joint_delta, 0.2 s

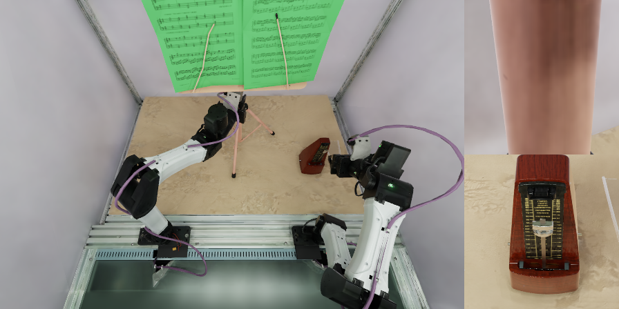R joints -25 42 57 -60 -19 -18, 214 -340 252, 74 1 -67, 1 -100 0, 67. L joints -40 97 68 31 -13 0, 436 -2 323, 90 -44 3, -44 -90 1, 18. Camera -111 26 845, 50 1 -87, 0 -100 -1

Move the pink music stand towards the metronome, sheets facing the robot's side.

R500500500500500500501 L500505496473499499482
